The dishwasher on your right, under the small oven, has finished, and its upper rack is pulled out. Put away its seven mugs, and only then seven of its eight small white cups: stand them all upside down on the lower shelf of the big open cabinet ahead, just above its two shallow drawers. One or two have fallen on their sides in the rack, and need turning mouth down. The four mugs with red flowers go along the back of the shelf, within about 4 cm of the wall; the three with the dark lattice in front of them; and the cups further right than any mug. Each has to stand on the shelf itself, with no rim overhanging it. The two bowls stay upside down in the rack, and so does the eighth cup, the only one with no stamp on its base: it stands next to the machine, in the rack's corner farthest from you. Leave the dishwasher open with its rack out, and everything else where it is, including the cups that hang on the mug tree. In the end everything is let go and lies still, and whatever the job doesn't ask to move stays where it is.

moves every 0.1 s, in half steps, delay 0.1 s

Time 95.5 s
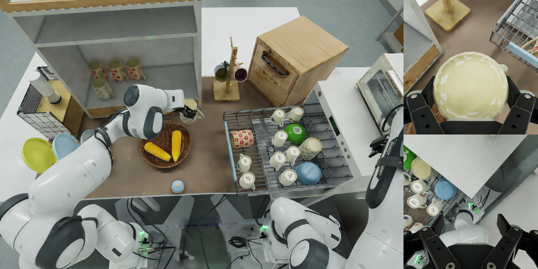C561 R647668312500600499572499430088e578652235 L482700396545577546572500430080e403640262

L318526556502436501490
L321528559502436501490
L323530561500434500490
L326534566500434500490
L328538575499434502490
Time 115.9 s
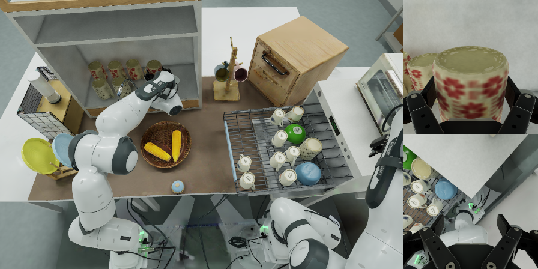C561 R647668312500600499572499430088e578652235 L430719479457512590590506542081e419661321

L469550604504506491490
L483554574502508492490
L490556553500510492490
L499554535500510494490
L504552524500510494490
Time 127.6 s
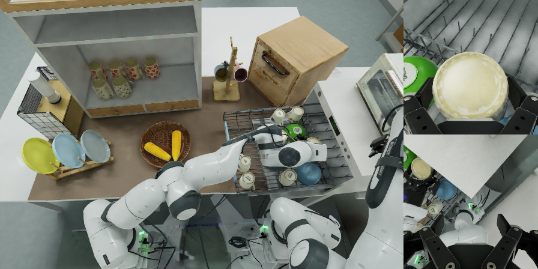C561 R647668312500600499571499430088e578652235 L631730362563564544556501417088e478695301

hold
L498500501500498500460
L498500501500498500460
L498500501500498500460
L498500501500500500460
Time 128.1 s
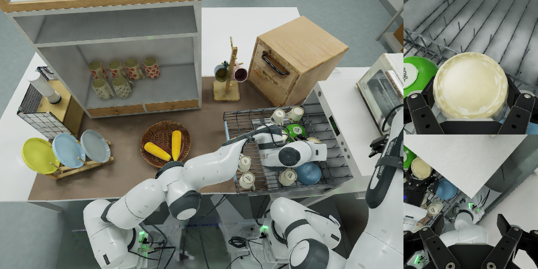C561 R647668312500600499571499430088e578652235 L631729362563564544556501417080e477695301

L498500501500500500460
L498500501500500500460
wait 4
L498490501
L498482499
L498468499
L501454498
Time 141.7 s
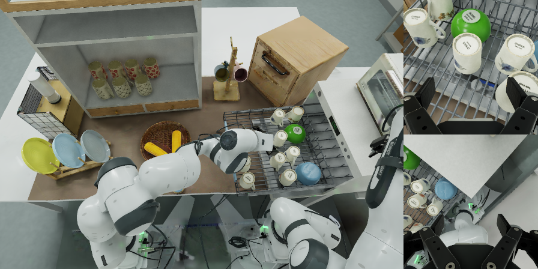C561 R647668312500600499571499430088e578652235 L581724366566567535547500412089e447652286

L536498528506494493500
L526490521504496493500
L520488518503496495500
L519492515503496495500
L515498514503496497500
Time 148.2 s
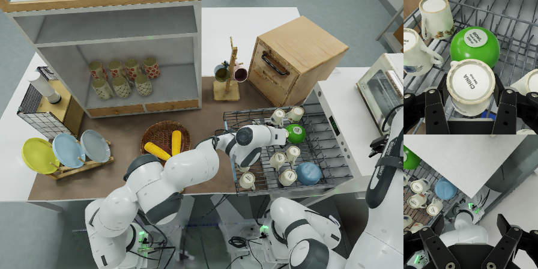C561 R647668312500600499571499430088e578652235 L597728377567564537549500413055e461665294

L503476503
L506492502
L508500502
L508502502
L508502502
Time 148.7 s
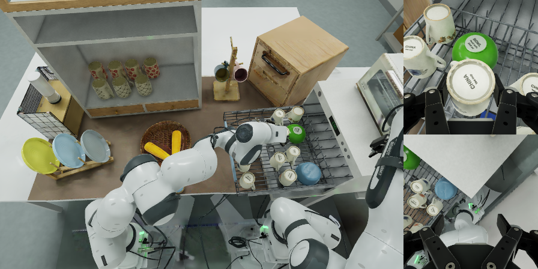C561 R647668312500600499571499430088e578652235 L597724376567564537548500412055e460663293

L507502504
L507502504
L507502504
L507500506
L507500506
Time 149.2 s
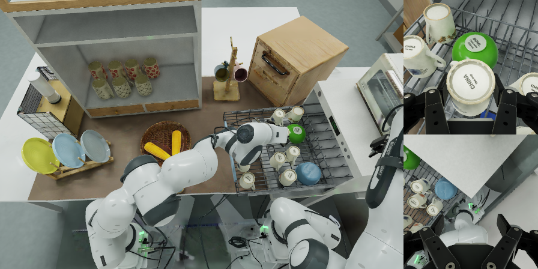C561 R647668312500600499571499430088e578652235 L597724376567564538549501413055e460664292

L505500503
L504500501
hold
hold
hold
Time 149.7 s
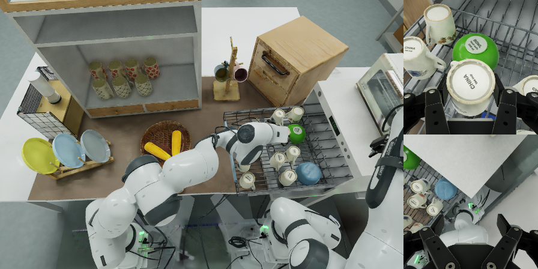C561 R647668312500600499571499430088e578652235 L598725377567564538549500413055e460664293

hold
L483492504
L466482510
L435476520
L407472525
L366472531
L337472532
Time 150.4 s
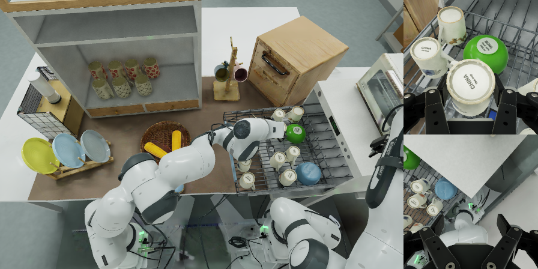C561 R647668312500600499571499430088e578652235 L592722382566564539551500414055e457662294

L310474533501500502490
L295476532503496503490
L290480530505488503490
L290486530505482503490
L293490533505474503490
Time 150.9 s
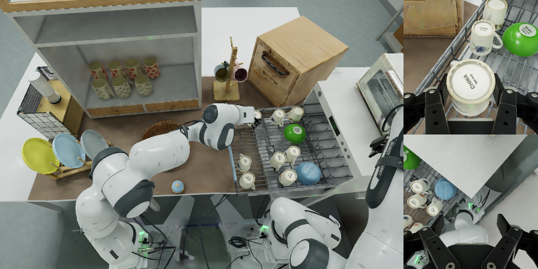C561 R647668312500600499572499430088e578652235 L561717396565564541555498417055e440651295

L296492536505468503490
L297494540503462503490
L298494547502458501490
L298496553502456501490
L301496558504456501490
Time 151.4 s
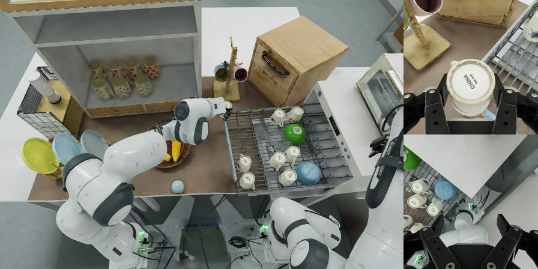C561 R647668312500600499572499430088e578652235 L526715409553565554572499431055e428645288

L307498566504456501490
L315498570502456501490
L326500581502458499490
L336502592503458497490
L357508605503460497490
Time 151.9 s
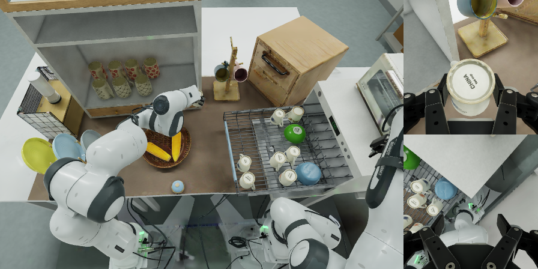C561 R647668312500600499572499430088e578652235 L491715427534566567589501454055e421644288

L378514621503462497490
L412520638503470497490
L438524651502476499490
L466532661502484499490
L485534670502488499490
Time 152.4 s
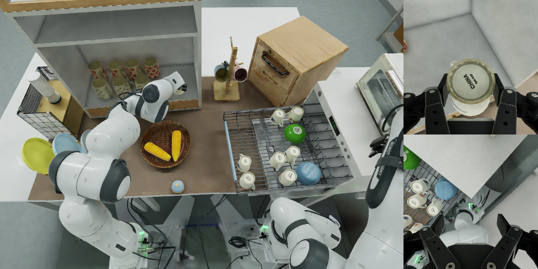C561 R647668312500600499572499430088e578652235 L467717449518565574597501476055e422648299

L507538681501494498490
L525542690
L539540686
L544538679
L541536651505504497490
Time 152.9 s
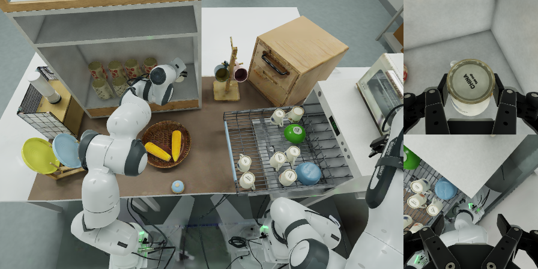C561 R647668312500600499572499430088e578652235 L466725478513567574598501482055e427664322

L537530629505504495490
L529528596505506495490
L523526572503506495490
L514522549503506497490
L510518532503506497490
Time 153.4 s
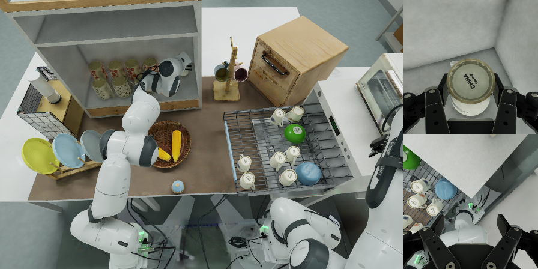C561 R647668312500600499572499430088e578652235 L471733496513566574598501482055e430685337

L507508520503506497490
L507502512501506496490
L504500507501506496490
L505500505499506498490
L503500503499506498490
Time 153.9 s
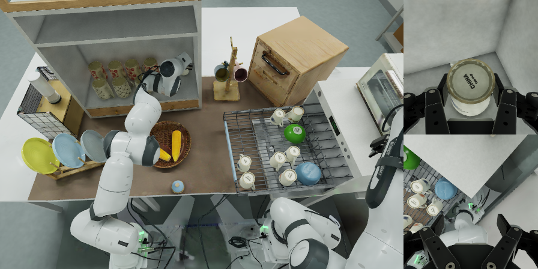C561 R647668312500600499572499430088e578652235 L471734499513565575598501482055e431691339

L503500503499506498490
hold
hold
hold
hold
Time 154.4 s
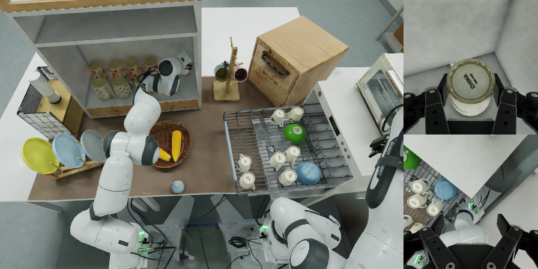C561 R647668312500600499572499430088e578652235 L471735500515565574598500480055e430692340

hold
hold
hold
hold
L501500498500500500515
L501500498500500500515
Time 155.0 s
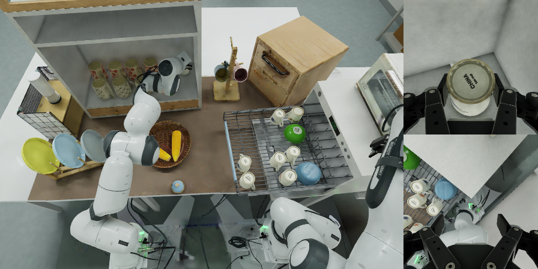C561 R647668312500600499572499430088e578652235 L472734500516565574598500479055e430692340

L501500498500500500515
L501502498500500500510
hold
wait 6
L499498489
L497494481
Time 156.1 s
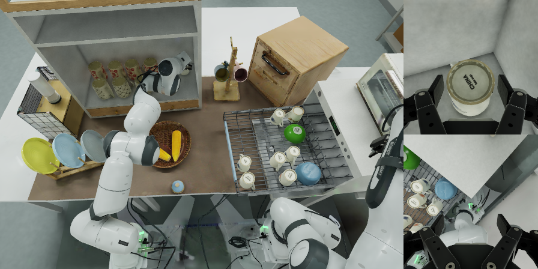C561 R647668312500600499572499430088e578652235 L472735499516565574598500479070e430691340

L493486471
L491478463
L488472449
L488468437
L487462414
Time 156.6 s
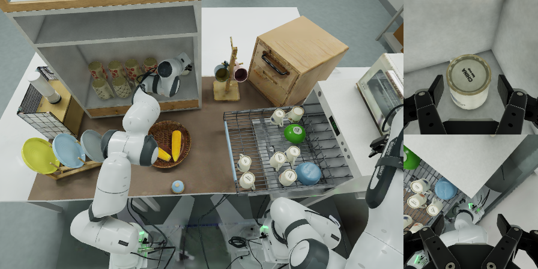C561 R647668312500600499572499430088e578652235 L472733496516565575598500479070e430686337

L486458393
L489448361
L489440334
L497436311
L501436298496494499500
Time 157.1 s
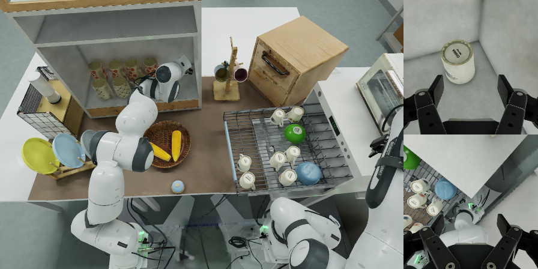C561 R647668312500600499572499430088e578652235 L474724480517564575597501477070e430668324

L511444300496494499500
L519454309497494497500
L531464326499496496500
L541470343500496494500
L557476354502500492500
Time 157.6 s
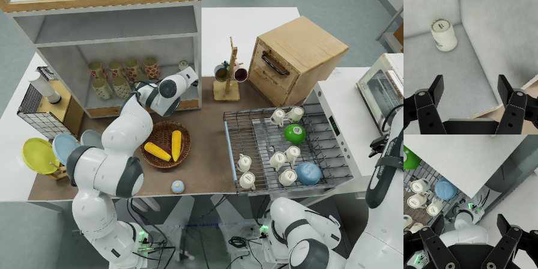C561 R647668312500600499572499430088e578652235 L481714450515565575597503478070e428650301

L569476361506504491500
L588480368509506490500
L599482373511508488500
L618486380513510489500
L628490389513510489500
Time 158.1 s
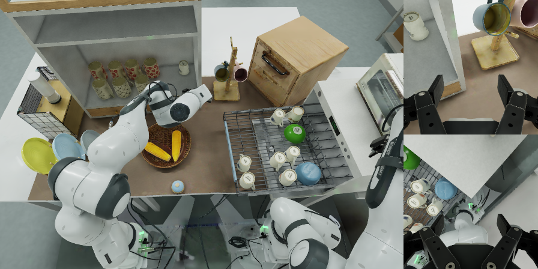C561 R647668312500600499572499430088e578652235 L501711425522560577596502471070e424644288

L640496400515508491500
L647498410515508491500
L656498423515504491500
L665498438512502493500
L672504450510500494500
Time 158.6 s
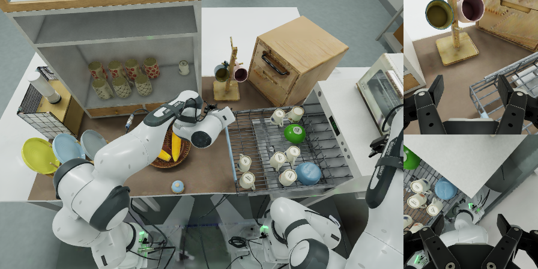C561 R647668312500600499572499430088e578652235 L529712403531553579593501462070e428644285

L680510460507498496500
L684518467505496495500
L691522473503494495500
L690528483503494495500
L688530493505494495500
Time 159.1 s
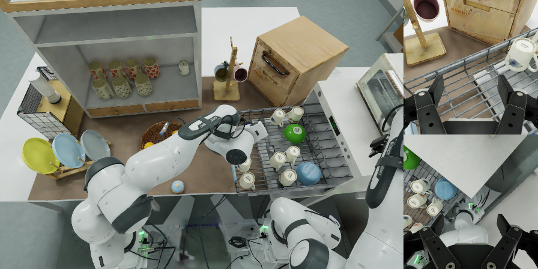C561 R647668312500600499572499430088e578652235 L561716390533552579592501461070e443650286

L671532509505496497500
L653530523505498497500
L619526541505498497500
L594522553507498498500
L562510549507498498500
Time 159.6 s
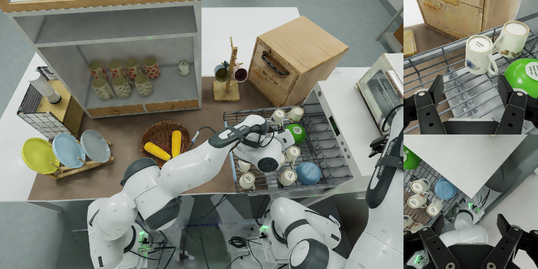C561 R647668312500600499572499430088e578652235 L587724388532552579593500462070e461664290

L537500539
L522492526
L516486519
L511486513
L509488513
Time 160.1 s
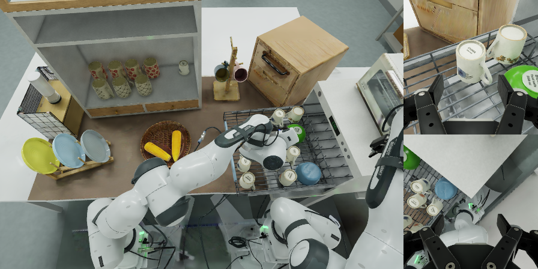C561 R647668312500600499572499430088e578652235 L592725392532550580593501462070e467671293

L508494510
L504500507
L503502505
hold
hold
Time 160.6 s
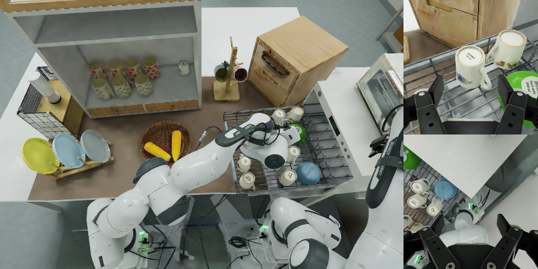C561 R647668312500600499572499430088e578652235 L593724393532549581593500463070e467672294

hold
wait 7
L500504508498500499506
L503510519498500499506
L508516531500500500506
L515520539
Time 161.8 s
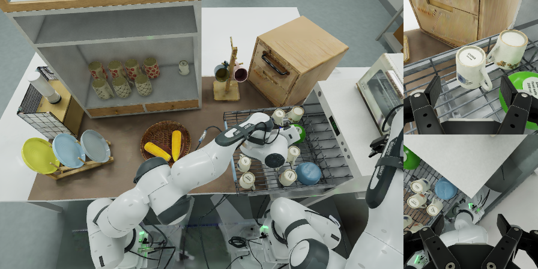C561 R647668312500600499572499430088e578652235 L593725394532550581593500463077e468673295

L521524545
L527526546
L531526547
L534526546
L534524544
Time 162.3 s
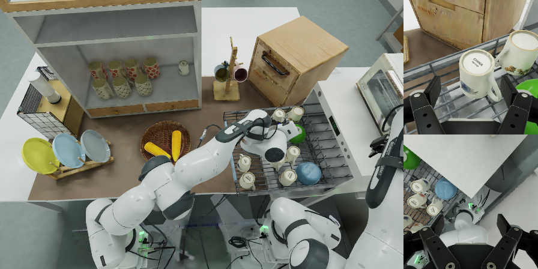C561 R647668312500600499572499430088e578652235 L594729402530551581593501464077e470679299

L533522542
L532520537
L531516533
L526512525
L524508521
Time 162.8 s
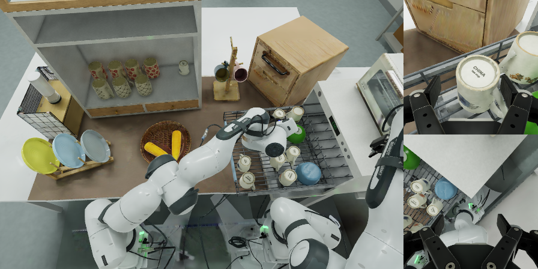C561 R647668312500600499572499430088e578652235 L596733408531551581593501464077e473687304

L519504513
L517502506
L514500504
L510500501
L508500500
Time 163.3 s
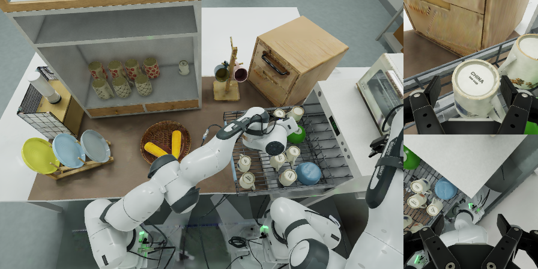C561 R647668312500600499572499430088e578652235 L598734410532550581593500463077e474691305

L508502500
L508502500
L506502502
hold
hold
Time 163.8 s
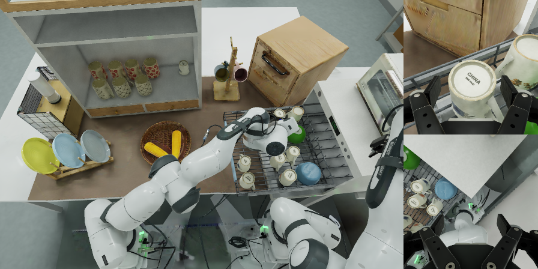C561 R647668312500600499572499430088e578652235 L599734410532549581593500463077e474693306

hold
hold
L498500499500500500460
L499500498500500500460
L499500498500500500460
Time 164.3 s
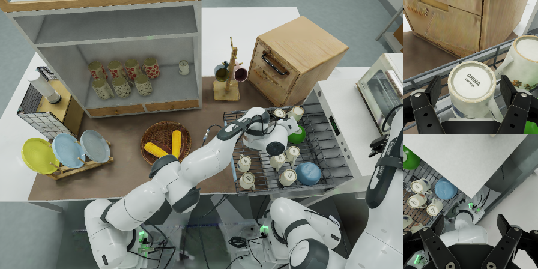C561 R647668312500600499572499430088e578652235 L599734411532549581593500463067e474693306

L499502498500500500460
L499502498500500500460
L499502498500500500460
L499502498500500500460
hold
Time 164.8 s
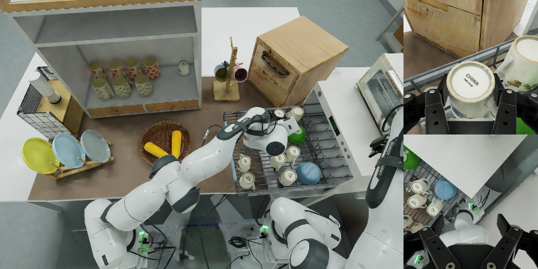C561 R647668312500600499572499430088e578652235 L599733411532549581593500463055e474693306

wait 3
L499492498
L499482498
L499470498
L499456498
L498440499
L496430499
L496444501
L497460503
L497478503
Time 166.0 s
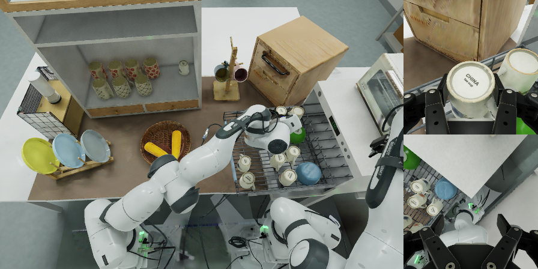C561 R647668312500600499572499430088e578652235 L599726410532549581593500463055e474691305

L497486505
L497488505
L497488505
L499488504
L499488502
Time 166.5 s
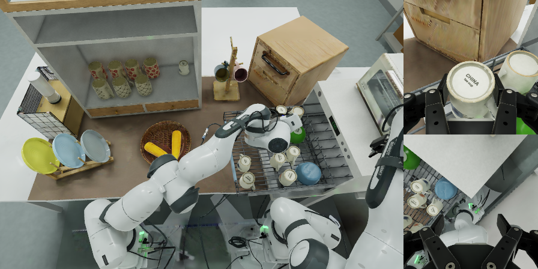C561 R647668312500600499572499430088e578652235 L599725410532549581593500463055e473690305

L500492500
hold
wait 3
L487488501
L475474502
L446462500
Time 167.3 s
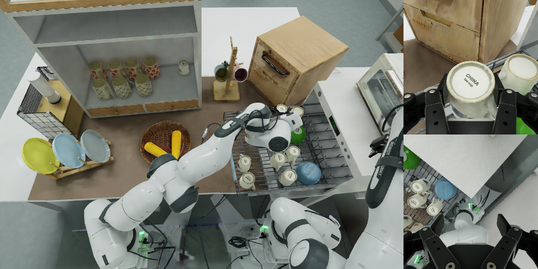C561 R647668312500600499572499430088e578652235 L599723411532549581593500463055e472689305

L419454500
L382448500
L352446499
L319450496
L298458491
